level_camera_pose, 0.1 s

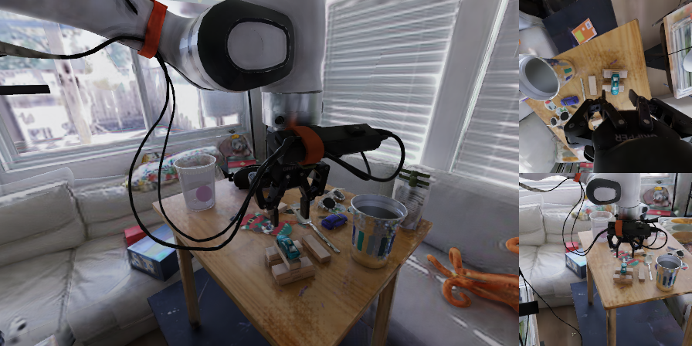R 49 237 364, 2 100 1, -94 2 -33, 57. Camera 355, -1 38 92, 100 3 0
R512559341502600501406502467057

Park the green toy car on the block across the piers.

R512558341500600500405500467056
